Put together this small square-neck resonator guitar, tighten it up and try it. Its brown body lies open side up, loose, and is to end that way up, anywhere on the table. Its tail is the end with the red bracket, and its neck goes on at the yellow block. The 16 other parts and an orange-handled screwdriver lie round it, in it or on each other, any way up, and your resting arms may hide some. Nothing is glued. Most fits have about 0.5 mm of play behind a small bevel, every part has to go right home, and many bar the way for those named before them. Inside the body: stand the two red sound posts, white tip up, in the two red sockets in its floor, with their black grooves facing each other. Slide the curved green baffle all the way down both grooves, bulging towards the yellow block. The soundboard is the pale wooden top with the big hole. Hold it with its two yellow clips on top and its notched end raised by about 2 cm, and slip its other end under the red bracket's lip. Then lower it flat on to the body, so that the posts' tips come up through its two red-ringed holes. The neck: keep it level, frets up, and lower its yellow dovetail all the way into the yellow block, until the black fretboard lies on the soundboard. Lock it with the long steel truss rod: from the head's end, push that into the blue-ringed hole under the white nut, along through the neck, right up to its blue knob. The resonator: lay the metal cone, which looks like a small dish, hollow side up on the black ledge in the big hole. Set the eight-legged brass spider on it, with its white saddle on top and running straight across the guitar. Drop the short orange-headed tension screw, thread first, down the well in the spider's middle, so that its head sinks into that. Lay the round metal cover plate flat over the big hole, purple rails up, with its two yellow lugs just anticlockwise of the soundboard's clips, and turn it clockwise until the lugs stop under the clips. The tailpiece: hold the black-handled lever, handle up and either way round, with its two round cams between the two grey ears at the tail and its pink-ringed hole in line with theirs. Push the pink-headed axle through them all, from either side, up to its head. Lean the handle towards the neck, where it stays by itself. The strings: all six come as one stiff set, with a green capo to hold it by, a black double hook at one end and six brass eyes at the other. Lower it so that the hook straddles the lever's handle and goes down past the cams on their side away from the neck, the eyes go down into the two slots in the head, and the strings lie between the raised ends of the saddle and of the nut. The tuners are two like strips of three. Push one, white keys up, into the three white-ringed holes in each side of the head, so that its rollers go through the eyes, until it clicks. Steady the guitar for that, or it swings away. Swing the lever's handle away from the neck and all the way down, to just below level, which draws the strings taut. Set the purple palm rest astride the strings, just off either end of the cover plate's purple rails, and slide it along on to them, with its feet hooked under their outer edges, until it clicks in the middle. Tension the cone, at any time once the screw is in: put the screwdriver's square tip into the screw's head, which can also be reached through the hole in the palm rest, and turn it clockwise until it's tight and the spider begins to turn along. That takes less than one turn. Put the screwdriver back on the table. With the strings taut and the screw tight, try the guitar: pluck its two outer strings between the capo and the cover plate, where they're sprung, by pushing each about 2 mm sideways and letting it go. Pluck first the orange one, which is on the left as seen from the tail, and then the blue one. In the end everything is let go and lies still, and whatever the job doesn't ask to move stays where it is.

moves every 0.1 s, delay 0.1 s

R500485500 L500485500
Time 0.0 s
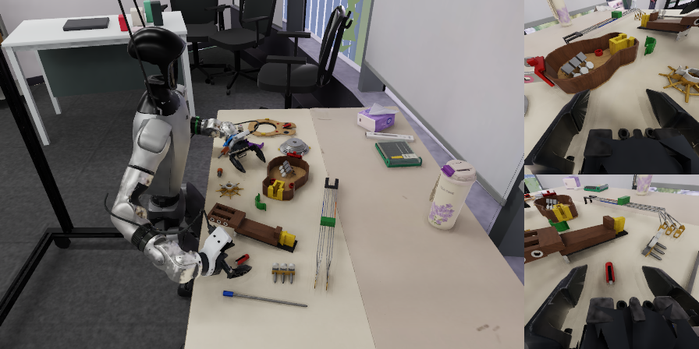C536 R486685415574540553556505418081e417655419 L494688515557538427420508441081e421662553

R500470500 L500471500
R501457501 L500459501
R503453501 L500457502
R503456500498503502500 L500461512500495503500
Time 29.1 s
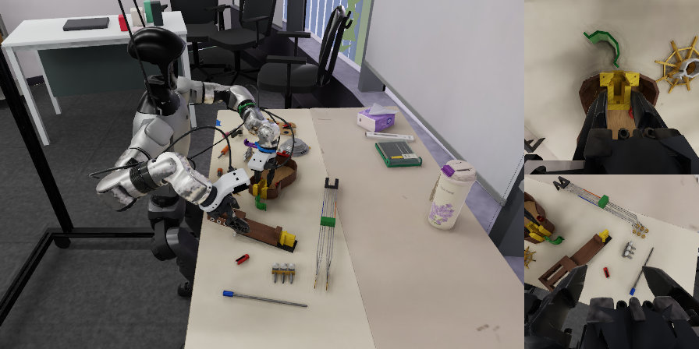C536 R489652414561576522535500406081e421626408 L500687487490597477409501542030e479631535

hold
hold
hold
hold
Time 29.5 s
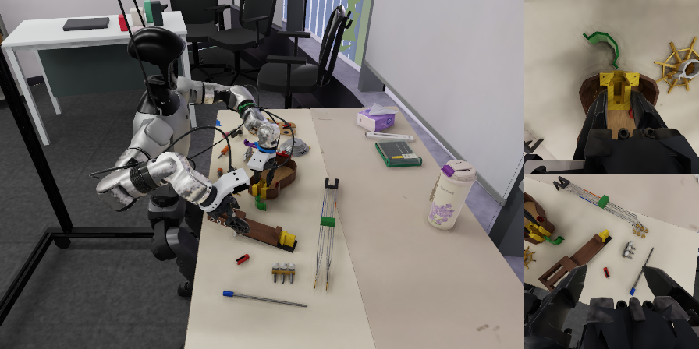C536 R489652414561576522535500406081e421626408 L499687487490597477409501542030e479631535

hold
L500500499500501500515
L500500500500501500515
L501500500501501500512
L502499501
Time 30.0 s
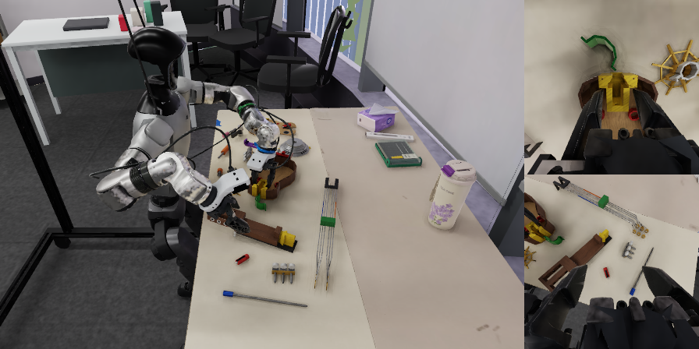C536 R489652414561576522535500406081e421626408 L498687487488596476410500543044e479631535

L503499501
L502499501
L502499500
hold
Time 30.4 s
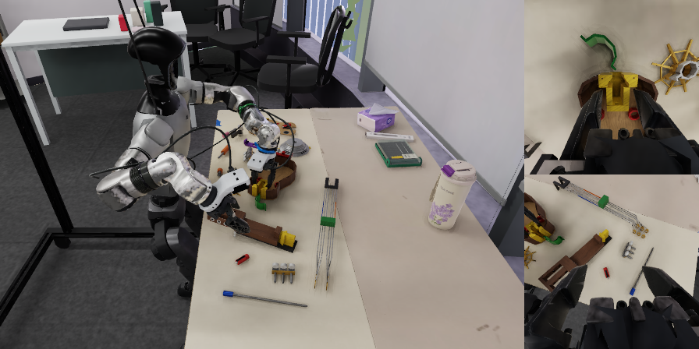C536 R489652414561576522535500406081e421626408 L499687487488597477410499543044e480631534

hold
hold
hold
R497510498500497498460 L502487504499499499500
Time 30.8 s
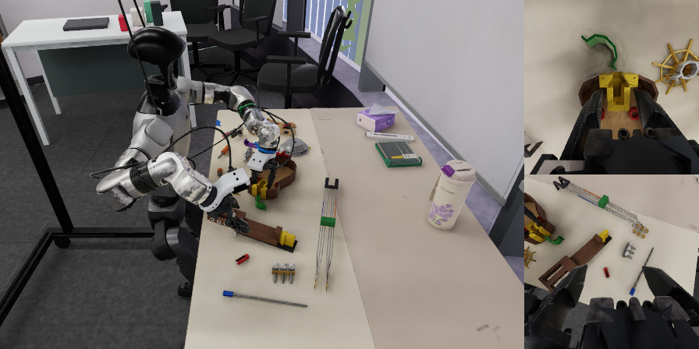C536 R489652414561576522535500406081e420627409 L499687487488597477410499543044e479630535

R495519497501495496460 L504474508498498499500
R494527496501493495469 L509471513495493499500
R494527498501492495488 L510476513492489499500
R494526499502492495500 L514482517489485497500
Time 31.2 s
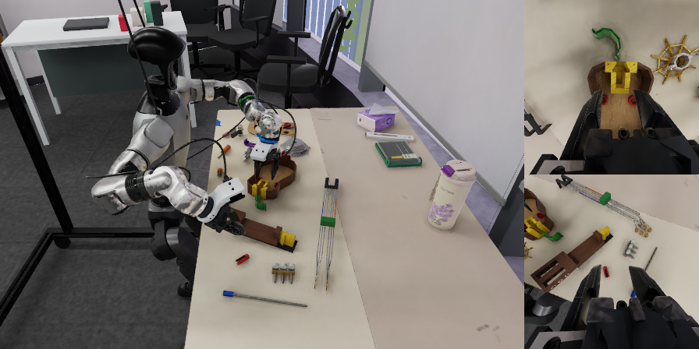C536 R487659413563572528540500408038e416631410 L503679492493596473407504537044e478627540

R493525499503492494500 L516485519488483496500
R493523500504492494500 L517487522487482494500
R493523501504492494500 L518486523488481493500
R491529502506491492500 L517486524489482492500
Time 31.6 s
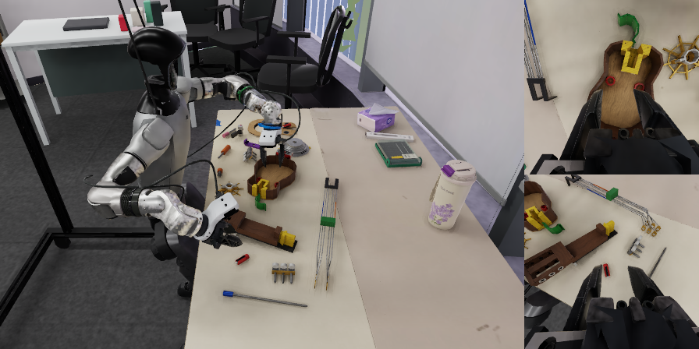C536 R485667412566566536547501412037e413637412 L509675500507592461402514514044e474627549

R488536502508490490500 L517485524490483492500
R490530502506491492500 L512489517492488494500
R491527501503491495500 L512488519493487493500
R491525500501491496500 L514486524493485491500
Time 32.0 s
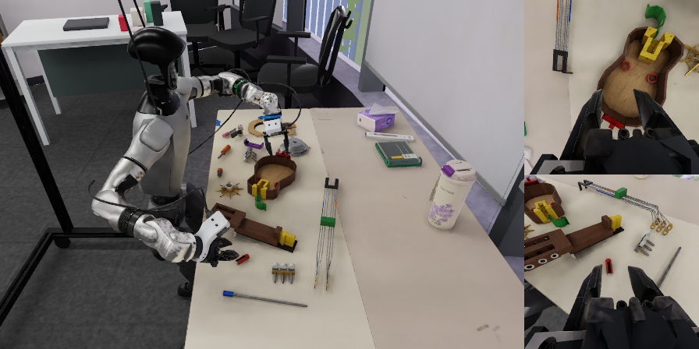C536 R482677412568555547556502417037e412645416 L515671508523587456403523496044e468627557

R490528498501492495500 L516483532492482489500
R489529499501491495500 L516481532492482488500
R491520500500494498500 L515480532492482487500
R493511501499496500500 L515478531493483486500
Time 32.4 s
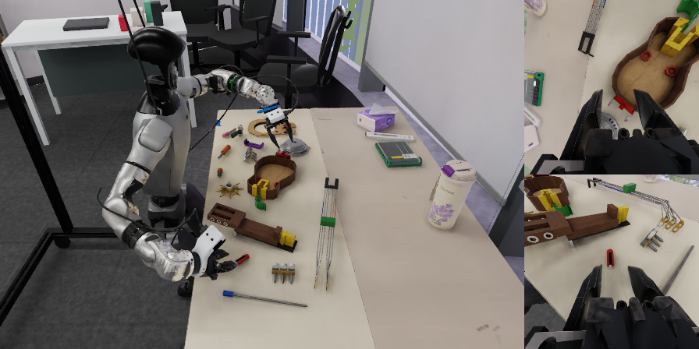C536 R480685410568550553562500421037e416650417 L520666520544579457410535472044e461627562

R496504503 L514478531493483485500
R498502503 L514477530494484484500e480503511
R499501503 L513476530493484484500e481504510
R499501503 L514474529493484483500
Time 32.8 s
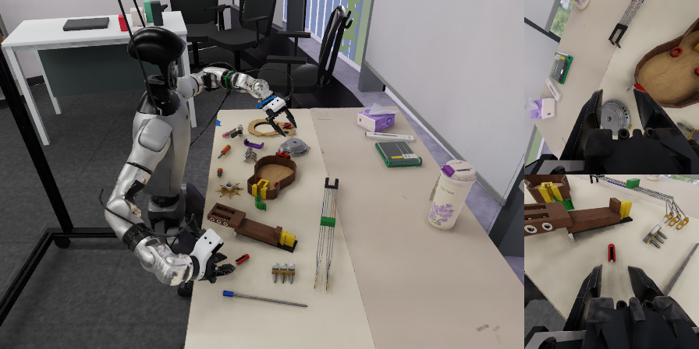C536 R479686411567551554563499422037e416651417 L525660531564567463425546453044e454627567

R499500503 L513472530493483483500
R499500502e499495497 L511475527492484483500
Re499494497 L509477527491484484500
L508478527491484484500
